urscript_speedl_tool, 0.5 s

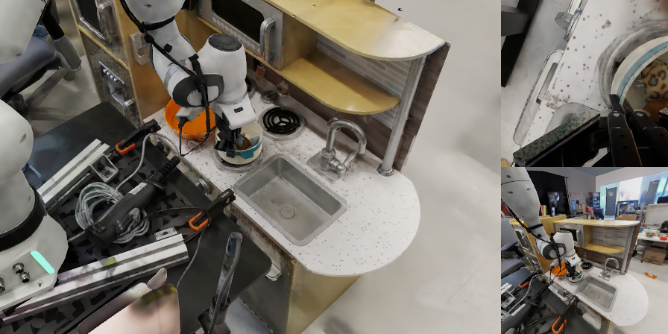R -52 1002 877, 0 100 0, 35 0 94, 4. Camera 1136, 0 77 64, 100 0 0

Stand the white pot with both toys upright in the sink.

speedl(in_tool([-0.053, -0.017, -0.091, 0.00, 0.00, -0.16]), a=5)
rq_move(255)
